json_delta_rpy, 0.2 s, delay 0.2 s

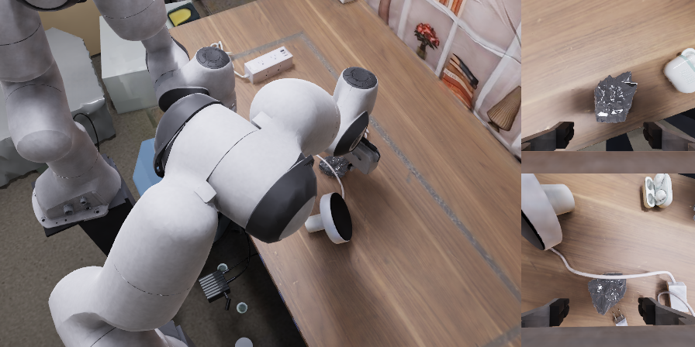R 587 2 82, 0 1 -100, -25 97 1, 78. L 355 204 59, -1 0 -100, -36 -93 0, 78. Camera 140 -449 1004, 23 46 -86, 89 -46 0

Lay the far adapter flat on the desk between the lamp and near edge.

{"right": {"position": {"x": 2.5, "y": 2.6, "z": -3.5}, "rotation": {"roll": 0.0, "pitch": -0.1, "yaw": 2.1}}}
